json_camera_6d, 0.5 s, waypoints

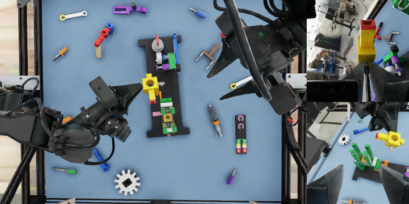R 125 -34 367, -59 50 64, -40 -86 30, 45. L -40 -34 479, 79 -57 23, 3 40 91, 8. Camera 697, -3 2 -100
{"right": {"position": [0.125, -0.034, 0.367], "rotation": [-0.698, 0.080, -0.712, -0.405, -0.864, 0.299], "gripper": 0.045}, "left": {"position": [-0.040, -0.034, 0.479], "rotation": [0.615, 0.715, -0.332, 0.026, 0.403, 0.915], "gripper": 0.008}}

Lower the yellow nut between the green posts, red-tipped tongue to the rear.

{"right": {"position": [0.125, -0.034, 0.367], "rotation": [-0.698, 0.080, -0.712, -0.404, -0.864, 0.300], "gripper": 0.046}, "left": {"position": [-0.044, -0.034, 0.452], "rotation": [0.604, 0.731, -0.316, 0.075, 0.343, 0.936], "gripper": 0.000}}
